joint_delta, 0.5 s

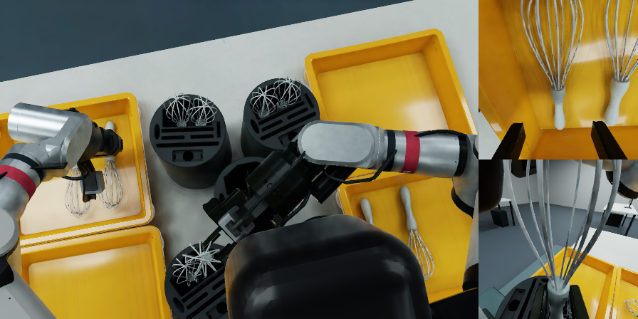R joints -71 -50 61 -107 39 -50 0, 184 83 317, -52 83 -19, 84 53 3, 14. L joints -90 58 -94 -59 -79 -50 74, 470 279 81, 10 -6 -99, 12 99 -5, 62. Camera 146 41 1097, 23 -5 -97, -21 -98 0

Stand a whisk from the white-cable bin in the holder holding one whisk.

R502505502499503500508486 L500500500500500500500499
